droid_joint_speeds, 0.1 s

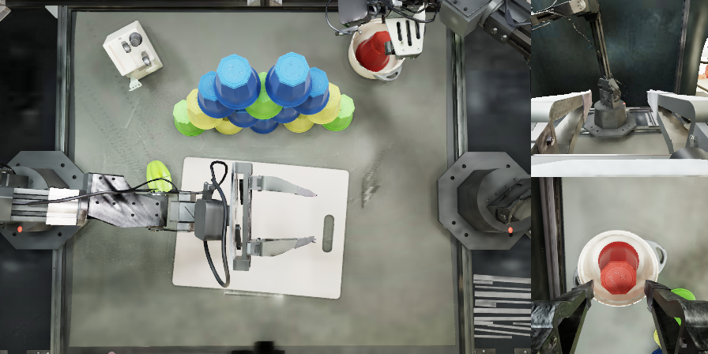R joints -53 9 10 -2 70 -56, 313 -238 110, 0 0 -100, -100 -9 0, 54. L joints -4 1 34 -1 -40 3, -23 -62 293, -4 -99 10, -100 4 0, 54. Camera 2 1 850, 5 -1 -100, 0 -100 1

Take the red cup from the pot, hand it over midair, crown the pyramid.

[-0.01, 0.04, 0.15, 0.00, -0.18, -0.05, 0.00, 0.00, 0.00, 0.00, 0.00, 0.00, 0.00, 0.00]
